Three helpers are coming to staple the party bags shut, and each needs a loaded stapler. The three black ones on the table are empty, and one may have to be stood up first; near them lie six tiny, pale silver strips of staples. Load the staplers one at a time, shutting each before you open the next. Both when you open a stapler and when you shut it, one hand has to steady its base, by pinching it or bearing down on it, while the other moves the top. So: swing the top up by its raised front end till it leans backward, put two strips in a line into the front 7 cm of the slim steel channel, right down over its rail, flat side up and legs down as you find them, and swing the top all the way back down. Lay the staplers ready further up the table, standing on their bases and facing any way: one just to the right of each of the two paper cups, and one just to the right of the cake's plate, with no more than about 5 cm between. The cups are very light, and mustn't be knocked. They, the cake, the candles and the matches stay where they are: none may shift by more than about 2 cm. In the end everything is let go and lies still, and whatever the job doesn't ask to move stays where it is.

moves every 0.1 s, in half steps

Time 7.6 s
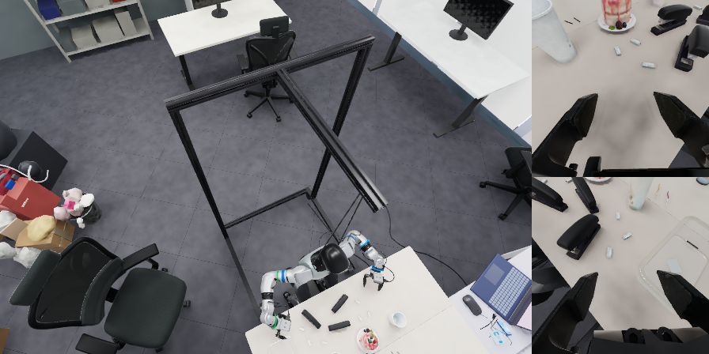C561 R535931251568567471470489405082e507901310 L662944305481560422403501525082e640911376

L467500495503514500470
L436502491506528500470
L393502486510548498483
L368504483513560498500
L361504482511562496500
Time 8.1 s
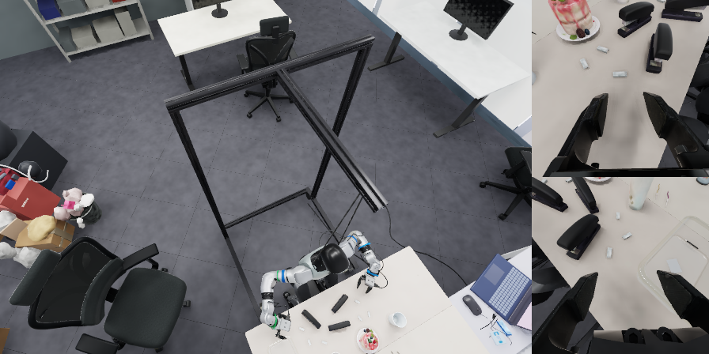C561 R535931251568567471470489405082e507901310 L644944302461564434414501552052e642910374

L369506486511558496500
L401518488508540499500
L431526488507524501500
L463524494506510502500
L483514498
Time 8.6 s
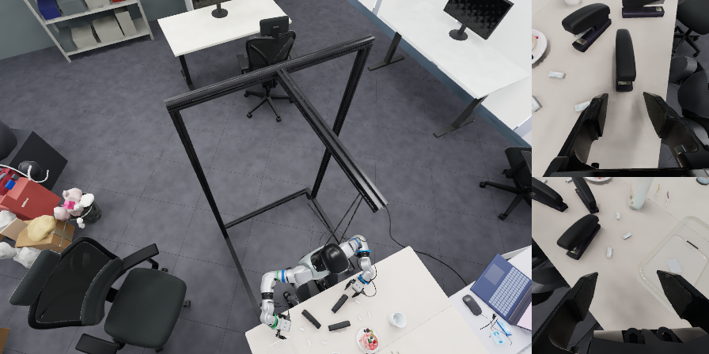C561 R535931251568567471470489405082e507901310 L627947299446566448430498571052e645912368

L494506500
hold
hold
hold
hold
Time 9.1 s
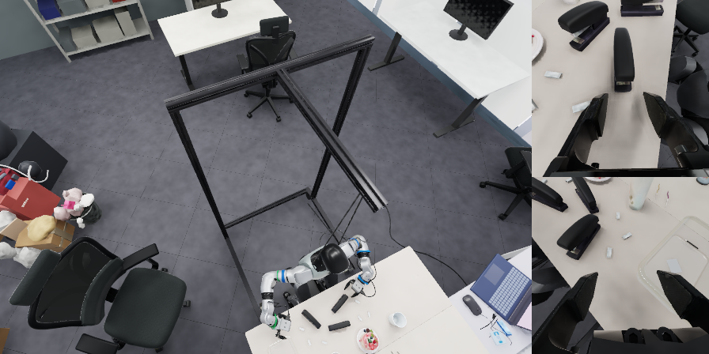C561 R535931251568567471470489405082e507901310 L627947299446567449430498571052e645912367

hold
L488514487500498500500
L476530473498496499500
L471536472
L473536479
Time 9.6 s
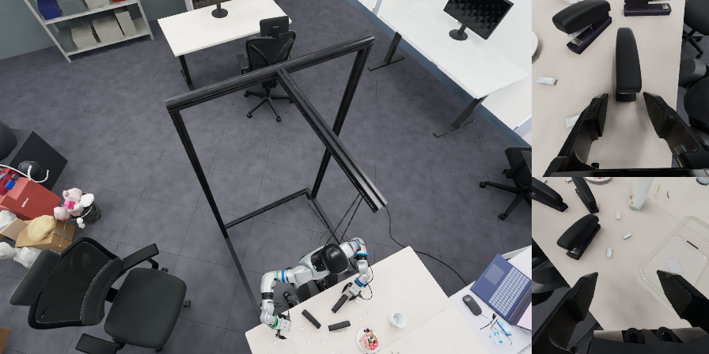C561 R535931251568567471470489405082e507901310 L623951294447566447428499570052e644915364

L485524490
L491512498
L499504502
hold
hold
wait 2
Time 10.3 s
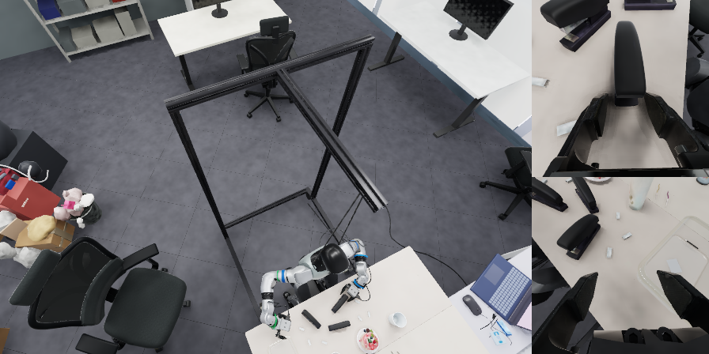C561 R535931251568567471470489405082e507901310 L622954293448567447428499570052e643917363

R532500512501492498466 L497498500500500500466
R564502524501484498466 L497498500500500500466
R602502541504474498480 L499498502500500500480
R622504551505468497500 L500500500500500500488
R636504558508464497500 L501486498500502500488
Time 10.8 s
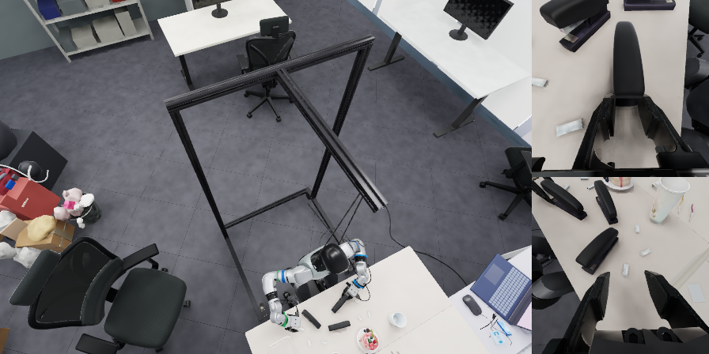C561 R552931258572567483485491402048e507902308 L622953294448567448428499570031e644917362

R641502560508464497500 L501470498500504500488
R642506563510464498500 L505470491500514500490
R639510566510464498500 L507474483499526502490
R636514569510464501500 L513490479500534503490
R634516572513464503500 L512502484502538504490
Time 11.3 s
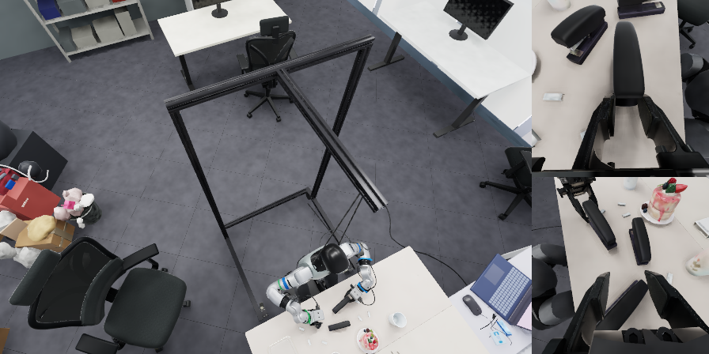C561 R584930268576565504513492401048e515906293 L624949290441568456441500580031e648915356

R628520575514464505500 L512508486502536504490
R625524575515464508500 L513510488502532501490
R612526569513466509500 L509514489502524501490
R603524556509470511500 L508516491500518500490
R574530540505482510500 L505518494499508502490
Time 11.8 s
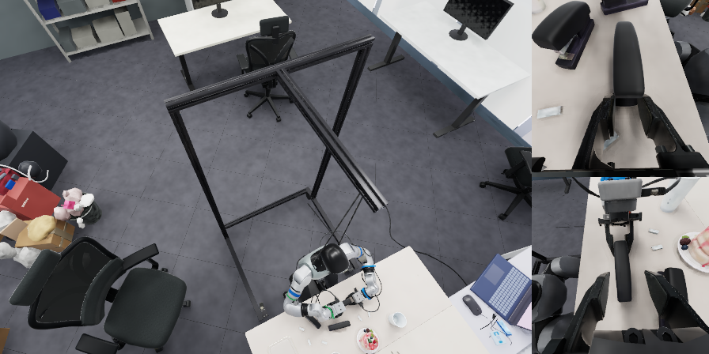C561 R611931282571564529538500407048e537911277 L626952288432567470458498591031e650914348

R556532528502492507500 L504516495
R528522514 L504508495
R514506505 L504502495
R506498500 L504502498
R506494500
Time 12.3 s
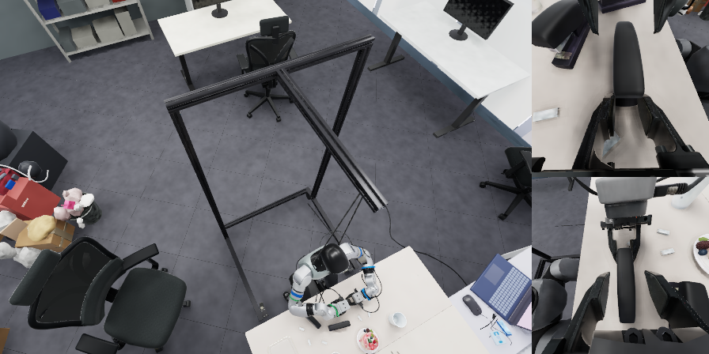C561 R615935284568566531539503408048e544913277 L626953287431566471460499592031e649915347

R506494500
R507494501
R507496501
R504498501
hold
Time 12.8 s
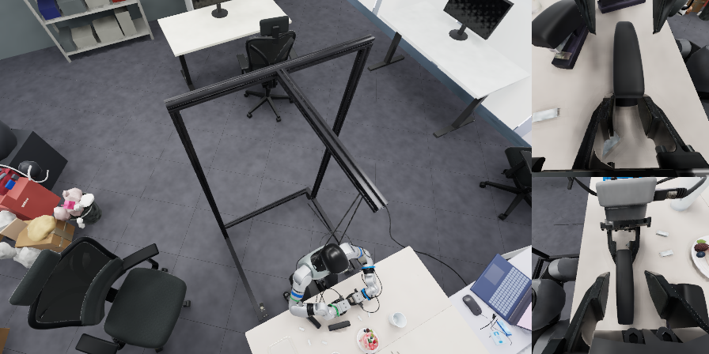C561 R616935284568566531540501408048e544913277 L626953287431566471460499592031e649915347

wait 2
R513520509
R525542517498502499500
R528550517
R524550513
R513532506
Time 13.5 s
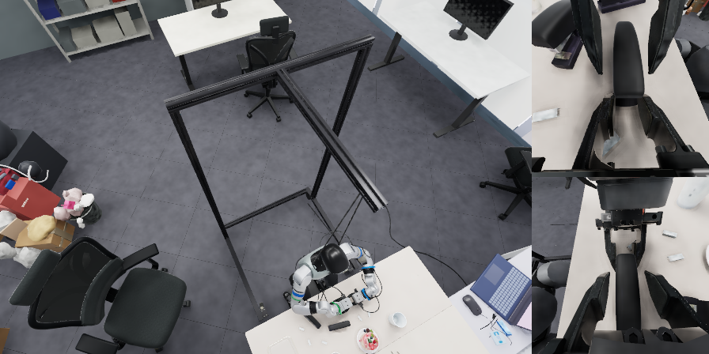C561 R621942287569566529539500408048e547916279 L626953287431566471460499592031e649915347

R505518504
R497508500
R497504503
R497504503
R497504503
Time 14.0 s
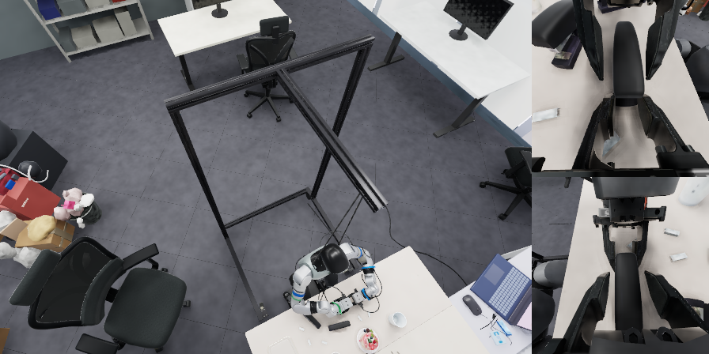C561 R622943287569566529539500408048e548917279 L626953287431566471460499592031e649915347

hold
hold
hold
R500500500500500500474
R500500500500500500474
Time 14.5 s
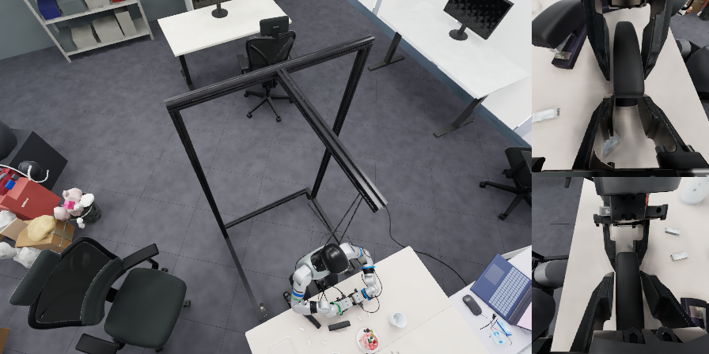C561 R621944287569566530539500408031e548917280 L626953287431566471460499592031e649915347

R500500500500500500487
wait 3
R500500500500500500506
hold
R494480498501500496500
R490460496505500491500
R481446491506500487500
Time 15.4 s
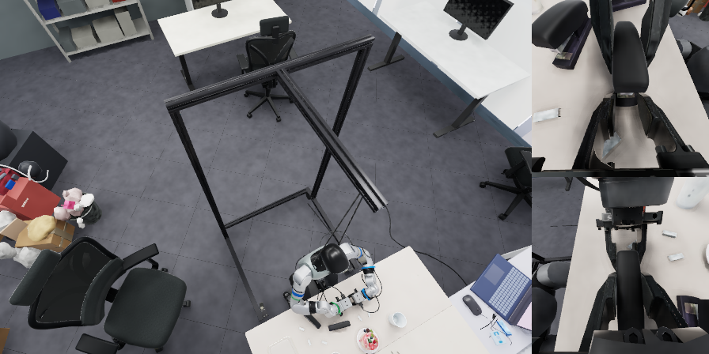C561 R620940287571564530538500408027e546916280 L625953287431566470460499592031e649915347

R478442489508500485500
R472444486506500484500
R468448485505500486500
R462454483505500486500
R459460480506500484500
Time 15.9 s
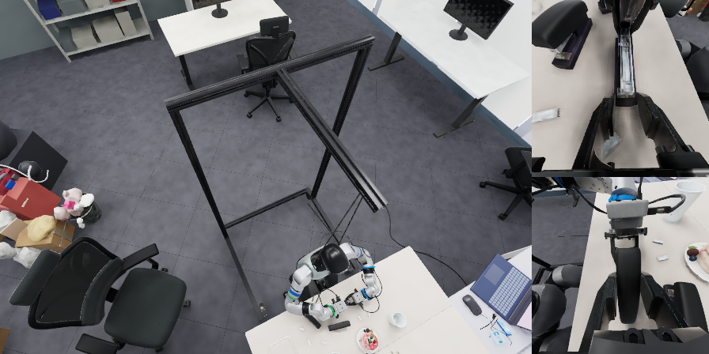C561 R613931284577555533538501408027e537915280 L625953287431566471460499592031e649915347

R456466477506498484500
R453472478506498484500
R452480476506500484500
R451486473505500483500
R451494473503500484500
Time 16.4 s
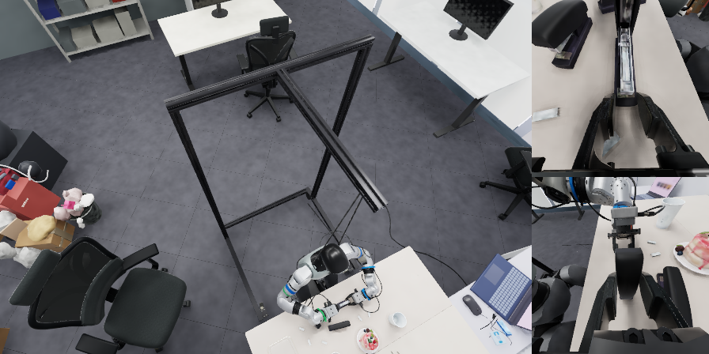C561 R602928279583544535538501408027e527914286 L626953287431566471460499592031e649915347

R451500473505500486500
R456506475505500486500 Le507492498
R460508479503500487500 Le507492498
R466510481502500491500
R478506486
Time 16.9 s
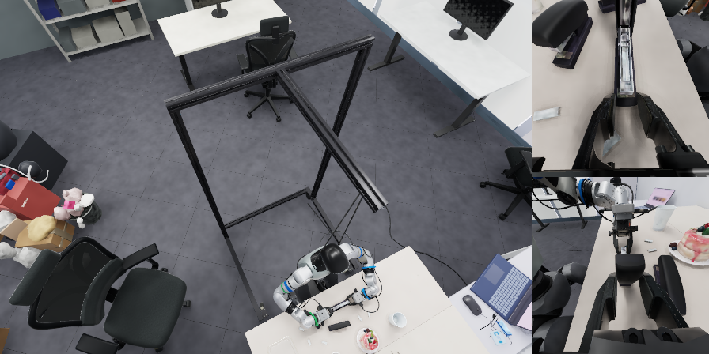C561 R594930276586536536539501408027e523914291 L626953287431566470460499591031e650914347

R484508488501502496500
R484510488
R482512490503502497500
R482512490503502497500
R482512490
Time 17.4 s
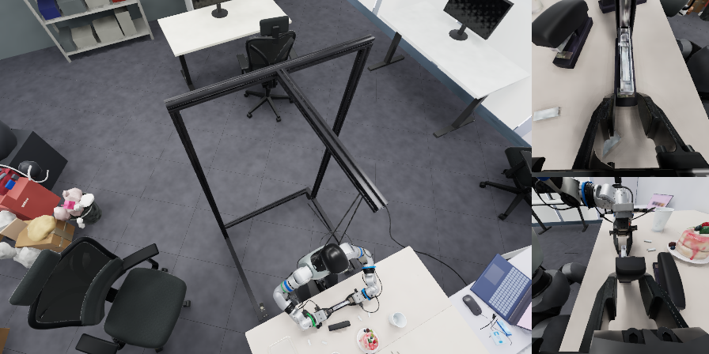C561 R592932275587531537539500408027e523915292 L626953287431566470460499591031e650914347

R482514490501502498500
R484512491
R488508492
R490506494
R491504495
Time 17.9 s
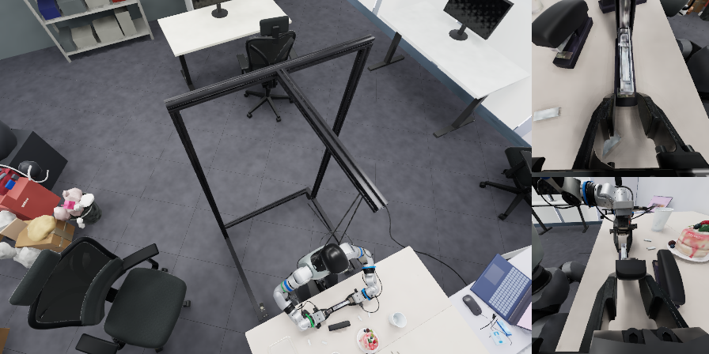C561 R591933274588530537539500408027e523916293 L626953287431566470460499591031e650914347

R493504496
R493502496
R493502496
R494502495
R495502496
R497502497
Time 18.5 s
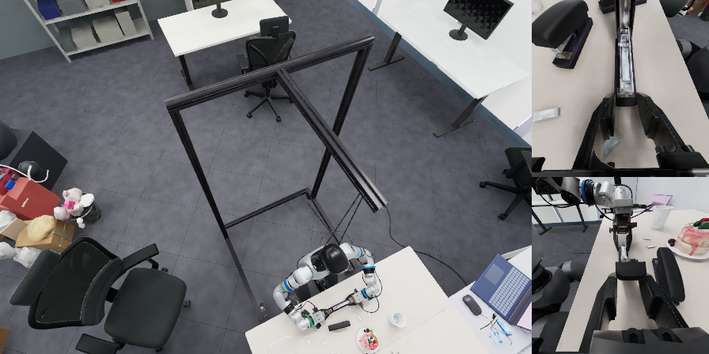C561 R590933274588531537539500408027e522915293 L626953287431566470460499591031e650914347

hold
hold
hold
R498498499501500498518 L500500500501502498516
R500498500501500498518 L500500500501502498516
R505498507501498498511 L496496499497502500511
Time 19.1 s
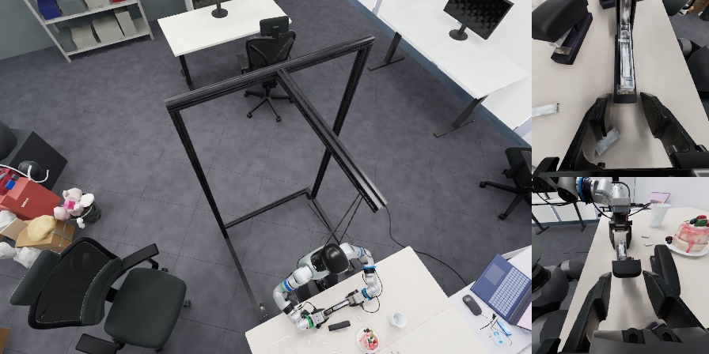C561 R589934273588532535537501407043e522915293 L627954288432567471459497591044e650914347

R506498508 L494496498
R505498507 L494496498
R503498503 L494496498
L496498499
R486480495 L510478504
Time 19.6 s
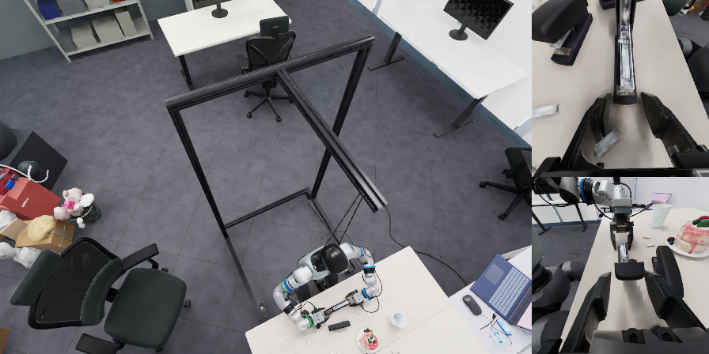C561 R589933273588531536538501408044e522914293 L627954287432567471459498591045e651914347

R469460486 L526460510
R460434476499504502500 L544456499498476499500
R460418470499508502500 L553462485498452499500
R472414447497528513500 L556474472501434498500
R485414423493546523500e470420474 L559480464500426497500
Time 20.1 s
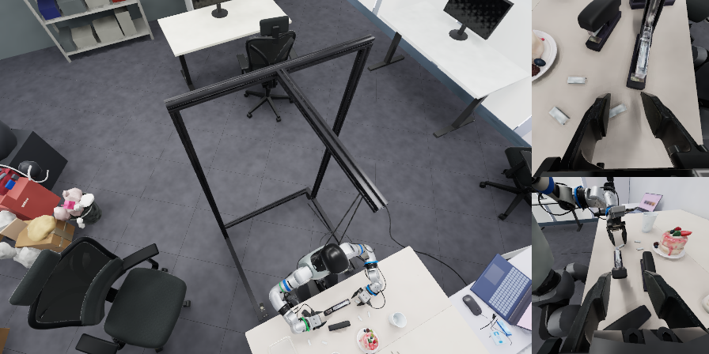C561 R582919266589537527529501404044e517906290 L637949287445570454435498576045e652911352

R492466400494562534500e485434471 L560484462503424497500
R493512390495568536500 L563486465503424497500
R490570387500570537500 L562488469504424498500
R484604390504568541500 L562490472507424498500
R483626413505554534500 L558494476507430498500
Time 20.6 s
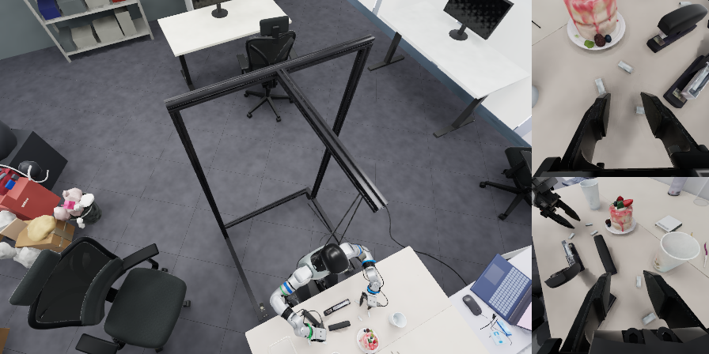C561 R583927245579560487482502402044e518901284 L649947280480573435404498528045e649915351

R479634439503538527500 L554494478507436498500
R486608461501522517500 L540508482504454498500
R496576468495512512500 L529518483504470498500
R499538477495506506500 L519516490503486497500
R495516485493504505500 L514504493501494496500
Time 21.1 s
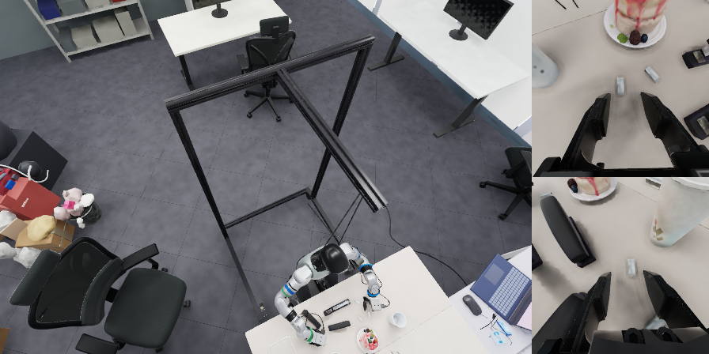C561 R583946239571567479469503405044e524909283 L655949277498575434400497500045e645920344

R493500486495502503500 L505498497
R495498490 L504496495
R497498492 L501496496
R496496489 L501496496
R497496492 L500496497
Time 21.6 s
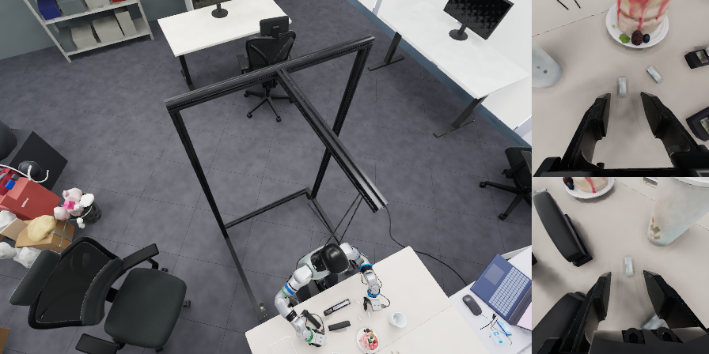C561 R582947238570568478469501405044e524909283 L655949276499575434400498500045e645920344

R498496493
R498496496
hold
hold
hold
hold
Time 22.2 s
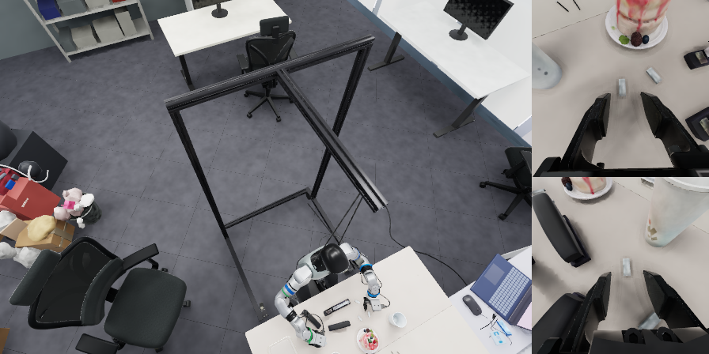C561 R582946238570568477468500405044e524909283 L655949276499575434400499500045e645920344

R505512497500498500480 L504512493500498500480
R511522494500498500480 L506524487500496500480
R511528496500498500490 L506528487500496500489
R506528502 L502526491
R503516503 L500514494
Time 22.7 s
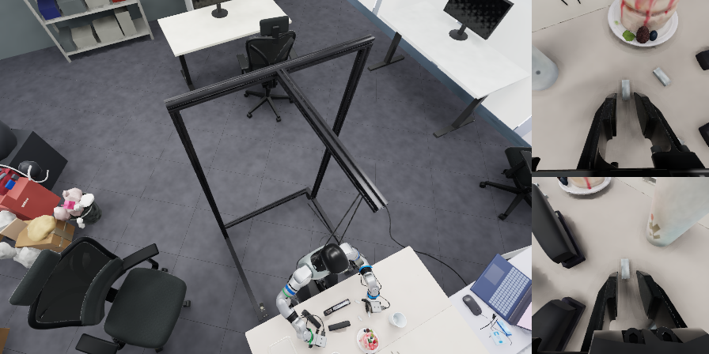C561 R583950236570567477469500405025e526910283 L656953274500575434400499499026e644920343

R503510503 L498508499
R503504503 L496506502
R505502504 L497504500
R505502504 L497504500
R505502504 L496504502
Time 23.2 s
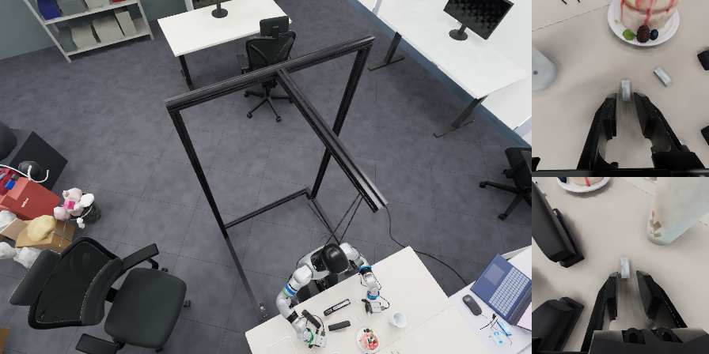C561 R583950236570567477469500405025e526910283 L656953274500575434400499499026e644921343

R503502503 L499504502
hold
hold
hold
hold
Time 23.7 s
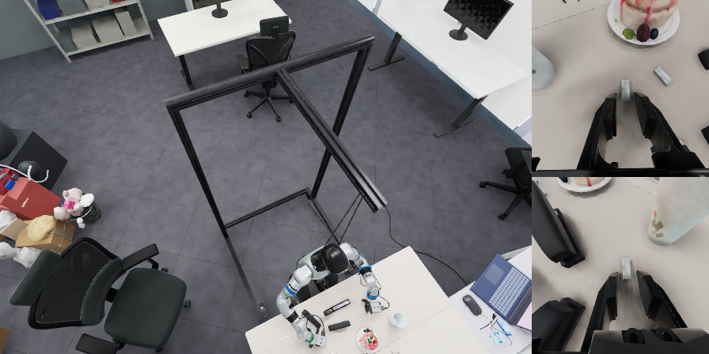C561 R584950237570567477469500405025e527910283 L656954274500575434400499498026e643921343

R500500500500500500474 L500500500499500502474
R500500500500500500474 L500500500499500502474
R500500500500500500489 L500500500500500500488
R500500500500500500491 L500500500500500500492
R500500500500500500491 L500500500500500500491
R500500500500500500491 L500500500500500500492
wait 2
R502488501 L490482505503510500492
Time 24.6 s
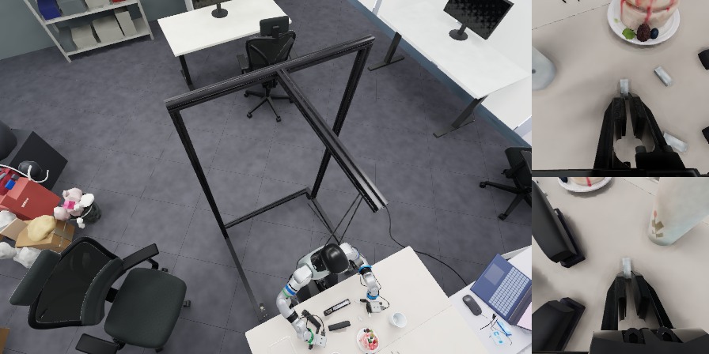C561 R584950237570568478469500405009e526910283 L656954274500575434400499499009e644920343

R500478503 L482466508505518497492
R502460510502494501491 L460462513508540491492
R505450515502490501491 L437470517511558488491
R508442528502482504491 L426476523513570482492
R511436536502478504491 L419478522510574482492
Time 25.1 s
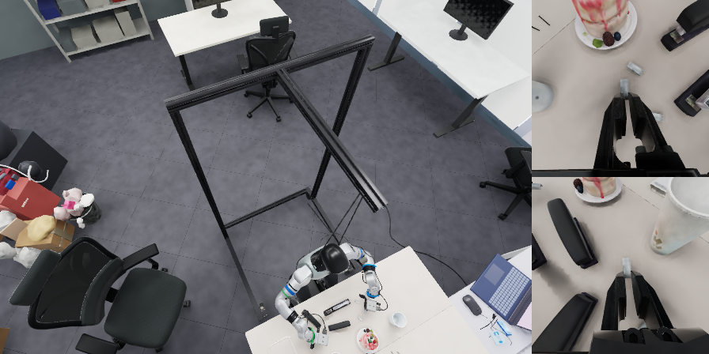C561 R584942240570570483477500403009e525906281 L648946278487580442406509533009e651912344

R511434542502474504491 L421478526509574481492
R513438546503472505491 L422480528507574480492
R510448546503472505491 L427478526503572479491
R510458546502472507491 L431480527500570479491
R507472543502476507491 L441484525499562480491
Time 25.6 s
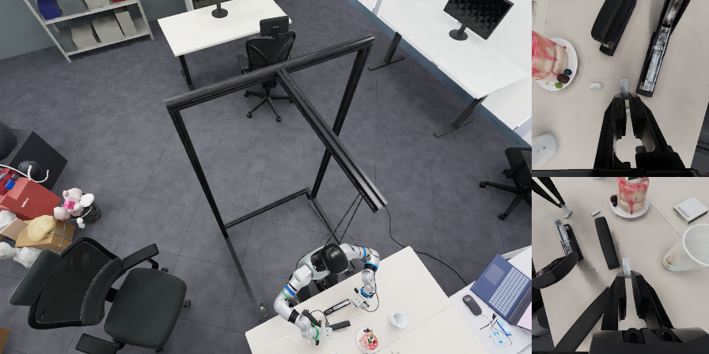C561 R587929249569573498498499400009e523898278 L633941283471586457440519578009e657903343

R507478538502478507491 L448486523497554482491
R503486530503482505491 L462502520496536486491
R501488523502486504491 L473516516497522492491
R499494513502494501491 L488514508498508496491
R499496504 L499506502
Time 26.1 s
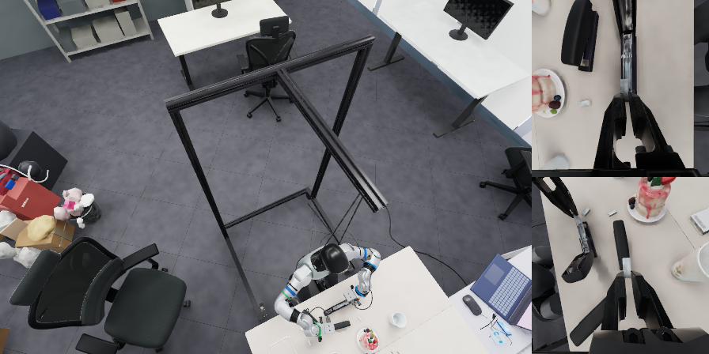C561 R588926254566575506509500400009e523896277 L626942287468587463460523589009e658901343

hold
L503498497
L503498497
L505500497
L504500495
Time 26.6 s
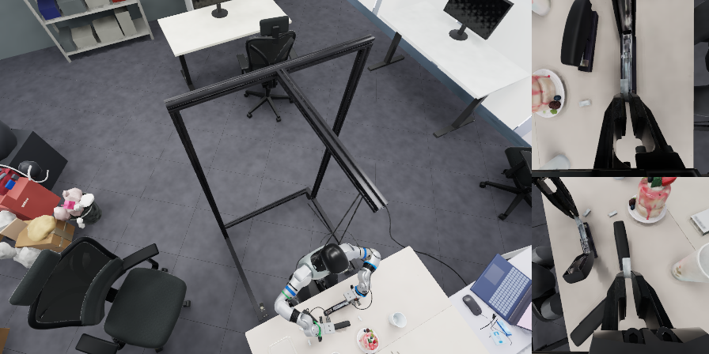C561 R588926254567574506509500400009e523895277 L626942286469587463460523589009e658901343

L503500497
hold
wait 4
L498508499496502499491
L497514497494504498491
L496514499494504498491
